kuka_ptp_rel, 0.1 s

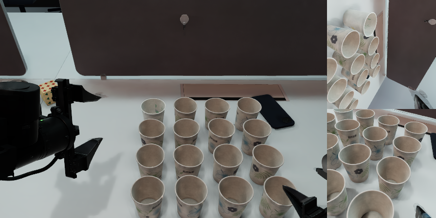R joints -14 33 24 -17 -36 -19, 260 -254 152, 82 40 -40, 45 -89 1, 86. L joints -23 64 50 -8 5 -98, 354 141 223, 80 -44 -42, 47 0 88, 81. Camera -34 11 583, 76 0 -65, 0 -100 0

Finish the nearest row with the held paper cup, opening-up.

R: PTP_REL {A1 -0.88, A2 -0.19, A3 1.14, A4 -1.69, A5 -0.80, A6 -0.51}
R: GRIP(87.0)
L: GRIP(82.3)
